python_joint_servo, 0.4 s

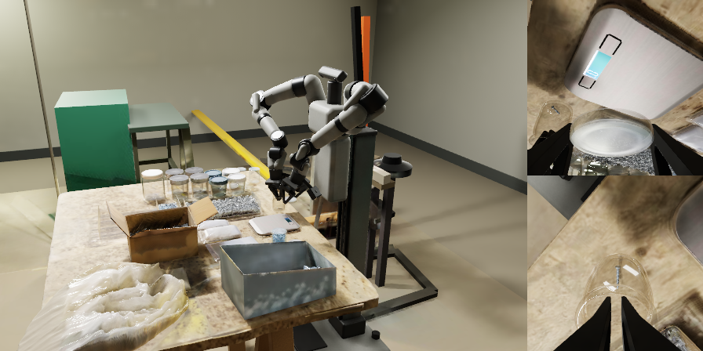R joints -65 40 -97 -132 -18 42 -62, 222 -9 59, -11 3 -99, 71 70 -6, 7. L joints -99 69 -119 -126 -118 -29 9, 244 156 122, 16 -30 -94, 87 49 -1, 55. Camera 917 1698 831, -32 -88 -34, -94 34 0
right.servo_j([-1.135, 0.701, -1.700, -2.310, -0.312, 0.740, -1.075])
right.gripper.move(0.007)
left.servo_j([-1.721, 1.206, -2.077, -2.205, -2.059, -0.506, 0.152])
left.gripper.move(0.055)

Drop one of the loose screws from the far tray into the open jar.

right.servo_j([-1.151, 0.716, -1.689, -2.336, -0.306, 0.742, -1.092])
left.gripper.move(0.045)
